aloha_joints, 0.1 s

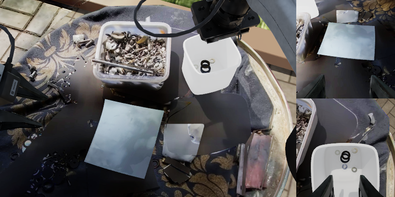R joints 19 135 134 -69 0 -3, 503 -131 127, 31 11 -94, 38 -93 2, 29. L joints 1 106 68 -50 60 96, 331 173 103, 4 -87 -50, -99 2 -11, 49. Camera 14 -54 699, 51 5 -86, 8 -100 -1
[0.023, 1.858, 1.183, -0.872, 1.048, 1.668, 0.50, 0.338, 2.357, 2.333, -1.211, -0.002, -0.045, 0.30]

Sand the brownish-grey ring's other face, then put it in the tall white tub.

[0.023, 1.858, 1.183, -0.872, 1.048, 1.668, 0.51, 0.341, 2.150, 2.107, -1.136, 0.002, -0.043, 0.29]
